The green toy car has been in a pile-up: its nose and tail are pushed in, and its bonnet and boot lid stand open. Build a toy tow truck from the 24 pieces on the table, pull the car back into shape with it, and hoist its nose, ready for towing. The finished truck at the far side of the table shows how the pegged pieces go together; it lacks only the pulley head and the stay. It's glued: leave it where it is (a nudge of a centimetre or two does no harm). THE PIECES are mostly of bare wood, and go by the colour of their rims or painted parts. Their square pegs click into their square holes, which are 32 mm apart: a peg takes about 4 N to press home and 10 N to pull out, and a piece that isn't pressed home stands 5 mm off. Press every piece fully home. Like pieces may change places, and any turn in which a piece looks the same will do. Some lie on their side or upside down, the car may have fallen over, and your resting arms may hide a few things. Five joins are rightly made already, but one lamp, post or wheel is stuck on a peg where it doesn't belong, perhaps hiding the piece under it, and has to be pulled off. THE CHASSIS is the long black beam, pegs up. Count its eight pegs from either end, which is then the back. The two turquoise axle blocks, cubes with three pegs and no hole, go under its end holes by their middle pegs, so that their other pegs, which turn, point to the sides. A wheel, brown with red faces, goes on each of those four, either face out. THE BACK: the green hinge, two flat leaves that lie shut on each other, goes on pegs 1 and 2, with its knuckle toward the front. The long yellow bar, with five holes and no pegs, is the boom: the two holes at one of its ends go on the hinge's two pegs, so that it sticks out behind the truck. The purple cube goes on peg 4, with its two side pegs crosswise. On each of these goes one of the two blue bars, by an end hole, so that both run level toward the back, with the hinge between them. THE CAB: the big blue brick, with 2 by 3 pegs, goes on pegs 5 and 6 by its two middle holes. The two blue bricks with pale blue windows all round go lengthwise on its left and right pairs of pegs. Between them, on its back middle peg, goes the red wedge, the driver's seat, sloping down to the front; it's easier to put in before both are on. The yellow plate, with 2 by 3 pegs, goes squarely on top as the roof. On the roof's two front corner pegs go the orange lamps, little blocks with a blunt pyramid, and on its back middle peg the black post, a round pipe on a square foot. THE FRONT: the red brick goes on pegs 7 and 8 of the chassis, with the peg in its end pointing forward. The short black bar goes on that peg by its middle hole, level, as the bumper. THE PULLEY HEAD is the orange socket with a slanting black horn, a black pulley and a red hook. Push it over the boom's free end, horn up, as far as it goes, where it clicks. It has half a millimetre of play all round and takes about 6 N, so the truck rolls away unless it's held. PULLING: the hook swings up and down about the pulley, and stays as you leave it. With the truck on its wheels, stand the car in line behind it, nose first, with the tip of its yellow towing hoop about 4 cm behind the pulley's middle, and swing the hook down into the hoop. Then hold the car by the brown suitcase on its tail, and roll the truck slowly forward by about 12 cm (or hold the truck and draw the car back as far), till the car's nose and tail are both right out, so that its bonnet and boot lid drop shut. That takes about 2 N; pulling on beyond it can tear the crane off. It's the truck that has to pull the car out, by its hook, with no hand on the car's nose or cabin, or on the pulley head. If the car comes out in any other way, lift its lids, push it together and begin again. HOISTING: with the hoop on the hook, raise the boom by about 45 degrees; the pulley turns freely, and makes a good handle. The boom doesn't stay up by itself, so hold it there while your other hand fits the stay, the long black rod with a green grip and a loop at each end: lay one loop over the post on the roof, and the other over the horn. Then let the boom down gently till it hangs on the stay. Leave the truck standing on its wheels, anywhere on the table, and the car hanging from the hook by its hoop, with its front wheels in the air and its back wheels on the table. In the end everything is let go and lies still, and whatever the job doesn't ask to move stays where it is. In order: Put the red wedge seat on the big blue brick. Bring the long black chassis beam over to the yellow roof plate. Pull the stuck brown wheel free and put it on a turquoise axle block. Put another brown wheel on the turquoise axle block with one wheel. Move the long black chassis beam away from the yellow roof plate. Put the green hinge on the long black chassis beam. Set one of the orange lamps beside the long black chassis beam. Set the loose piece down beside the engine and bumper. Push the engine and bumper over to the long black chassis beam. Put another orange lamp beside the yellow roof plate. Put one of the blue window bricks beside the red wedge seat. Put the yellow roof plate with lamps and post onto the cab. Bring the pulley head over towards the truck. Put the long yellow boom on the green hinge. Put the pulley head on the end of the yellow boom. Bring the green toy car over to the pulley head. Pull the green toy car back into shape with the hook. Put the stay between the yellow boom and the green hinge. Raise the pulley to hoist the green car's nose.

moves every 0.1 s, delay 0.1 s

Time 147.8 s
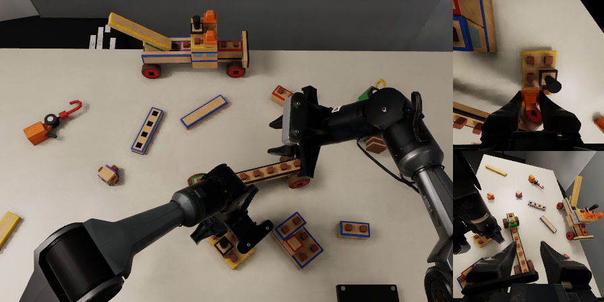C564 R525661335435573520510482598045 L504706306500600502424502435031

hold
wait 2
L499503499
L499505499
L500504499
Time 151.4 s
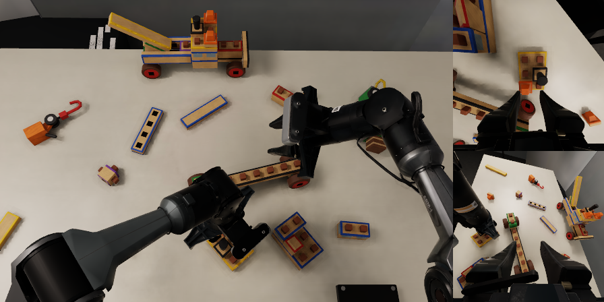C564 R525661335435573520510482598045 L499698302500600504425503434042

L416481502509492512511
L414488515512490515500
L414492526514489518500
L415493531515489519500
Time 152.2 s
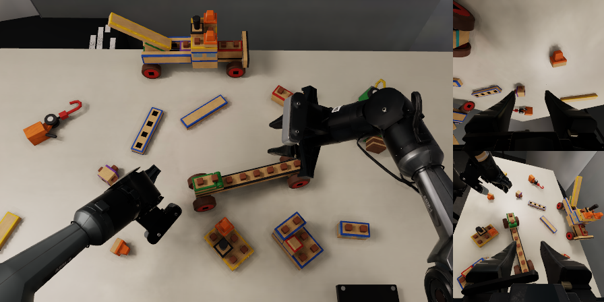C564 R525661335435573520510482598045 L449691315465590526440499420057

L479522555505499506500
L486525548504500503500
L488524532502500502500
L488523520
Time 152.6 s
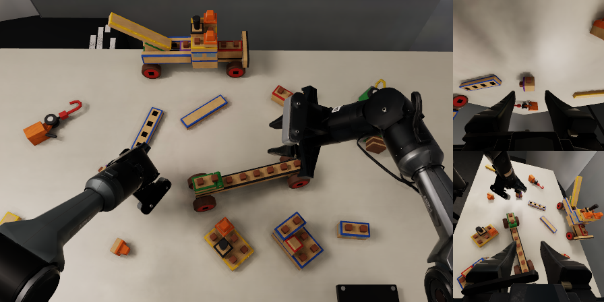C564 R525661335435573520510482598045 L442700331458586529442500419057

L491513510
L494505506
L495501502
L495500500
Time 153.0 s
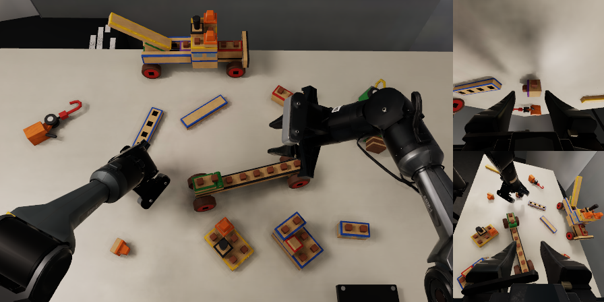C564 R525661335435573520510482598045 L440705335458586530442500419057

L495500500
L495500500
L496499500
L497500500
hold
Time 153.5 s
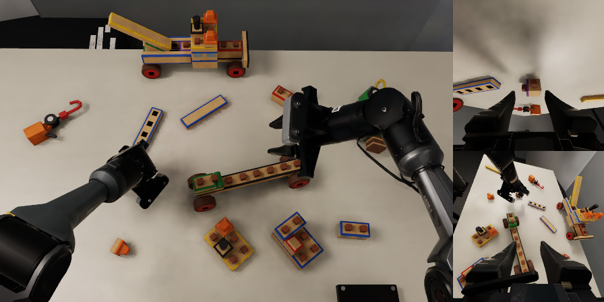C564 R525661335435573520510482598045 L440705335458585530442500418057

hold
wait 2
L495507503
L490515505501500500500
L489520506
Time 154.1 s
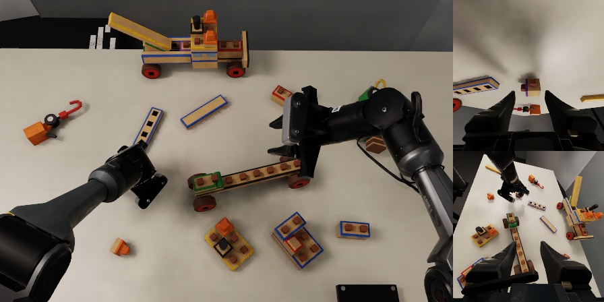C564 R525661335435573520510482598045 L438706336457585530442500418057

L490520507
L494514506
L496509504
L498505502
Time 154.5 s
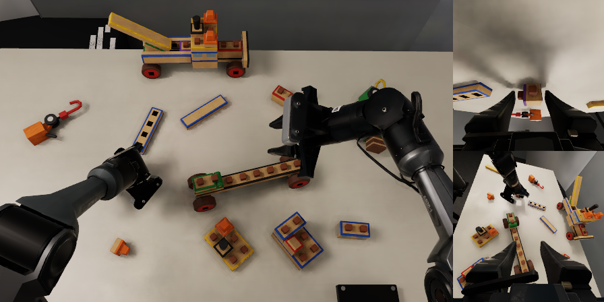C564 R525661335435573520510482598045 L435712337457585531442500419057

L500503501
L500501501500499500472
L500501500500499500472
L500500500500499500485
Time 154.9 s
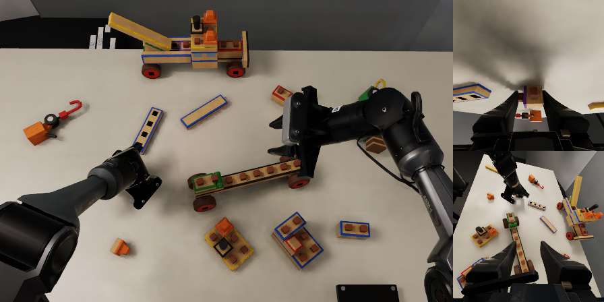C564 R525661335435573520510482598045 L435712338457585531442500419044

L500500500501499500488
L500500500501499500488
L500500500500500500488
hold
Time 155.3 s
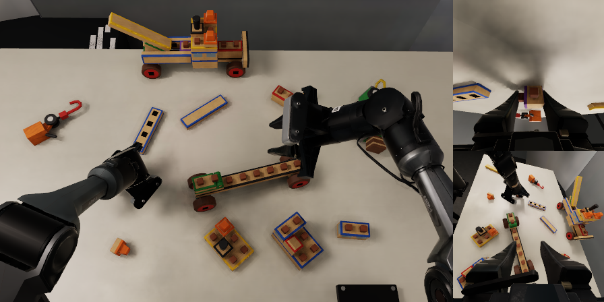C564 R525661335435573520510482598045 L435712338457585531443501418043

hold
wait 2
R502500507498505498540 L502488501501498498490
R504499515495509495540 L503476501502497496490
R507497528492517491534 L509477505507490487490
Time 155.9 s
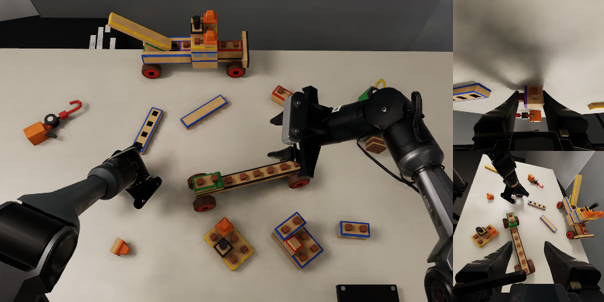C564 R525661336437574521512483598069 L435712338458585531442501418043

R508497537490523488516 L514483508512483478490
R510495544491530488506 L518490512516477471490
R512493549493535488500 L522493516519474466490
R514490551497540491500 L521493518520472465490
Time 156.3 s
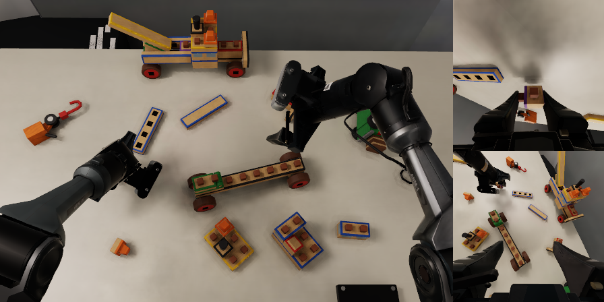C564 R528659348453584529536489593094 L438707340470589535460521411043

R515488552500543493500 L519492519519470465490
R515493548502545496500 L516489521519470465490
R515498545503545498500 L514487523519470464490
R516507540504546499500 L511486524519470464490
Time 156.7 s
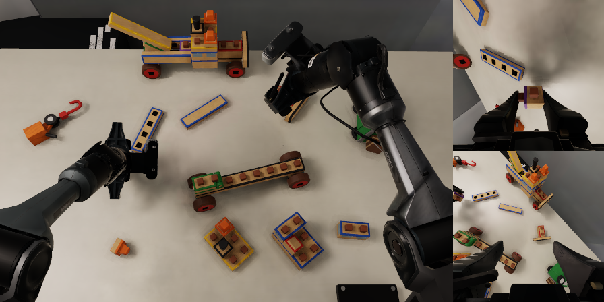C564 R532656364478587544574485566094 L443706346490588546502547412043

R515512537506546500500 L510484524519470463490
R514519533508545501500 L508483523517471462490
R513523530510544501500 L508482522517473461490
R511529526513541500500 L508481519515475460490
